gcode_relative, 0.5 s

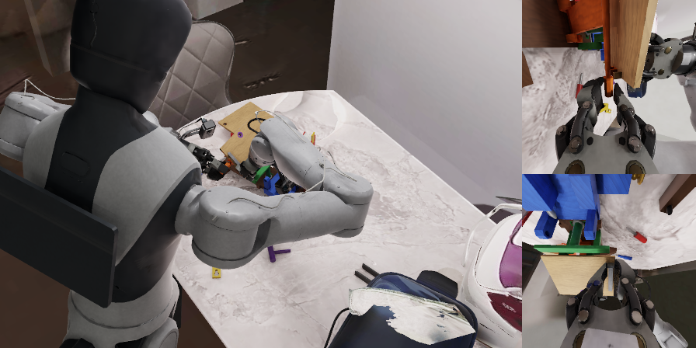R 450 -9 107, 20 44 -88, -98 15 -15, 11. L 419 51 108, 20 -92 -35, -19 -38 90, 15. Camera -613 -669 1398, 60 35 -72, 50 -87 0

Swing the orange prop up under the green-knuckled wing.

T1 G91 G1 X1.0 Y5.7 Z0.5 A-8.5 B1.2 C-1.3 S0.0
T2 G91 G1 X0.9 Y-0.9 Z0.6 A-0.6 B-0.4 C0.2 S12.5
